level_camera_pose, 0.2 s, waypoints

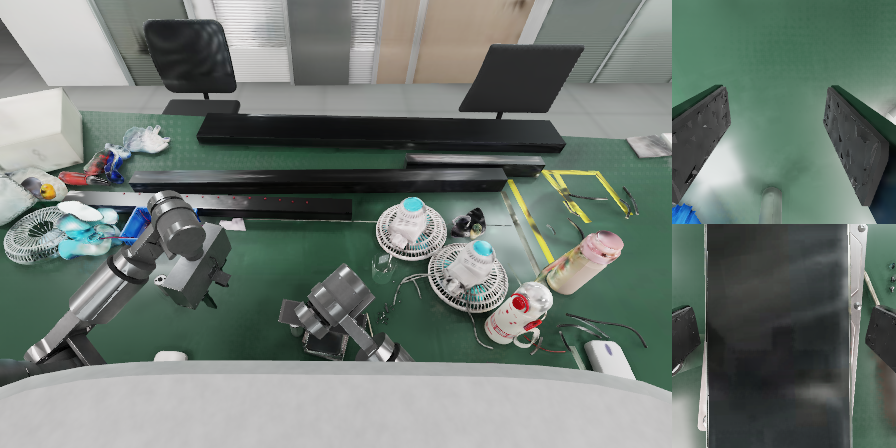R -6 738 313, 8 91 40, 98 0 -19, 94. L -285 722 366, 0 100 -1, -26 -1 -96, 51. Base. Head 0 52. Camera 835, 1 77 63, 100 -1 0
R499685328508591540598500481094 L429681342500600499474499404051 B500500500 E500500

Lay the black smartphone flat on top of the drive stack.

R498680328508591540598500481094 L429681342500600499474499404052
